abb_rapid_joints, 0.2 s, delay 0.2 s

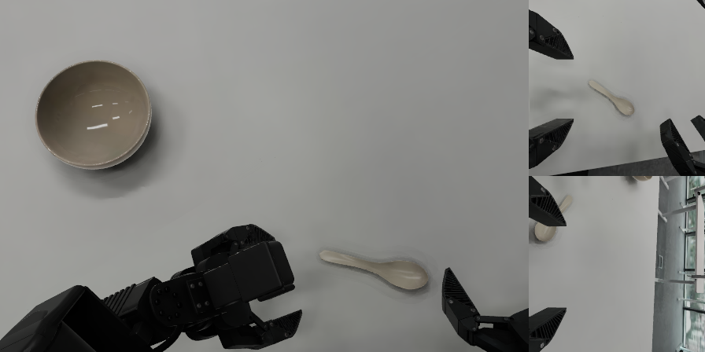R joints 61 -10 -2 -143 -6 23 0, 265 -228 107, 81 10 -57, 13 -99 1, 108. L joints -5 44 -46 -138 -3 57 -37, 275 16 85, 17 -61 -78, -98 -19 -7, 86. Camera 164 55 863, 29 -5 -95, -16 -99 0
T_ROB_R: MoveAbsJ [60.7,-9.7,-1.8,-143.4,-6.3,22.8,-0.1], vmax, fine, tool0;
T_ROB_R: g_MoveTo 108.0;
T_ROB_L: MoveAbsJ [-4.8,44.2,-46.0,-137.8,-3.2,57.2,-36.8], vmax, fine, tool0;
T_ROB_L: g_MoveTo 86.5;

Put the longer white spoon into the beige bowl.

T_ROB_L: MoveAbsJ [-25.1,37.2,-62.0,-125.7,-8.4,53.3,-51.5], vmax, fine, tool0;
T_ROB_L: g_MoveTo 72.4;
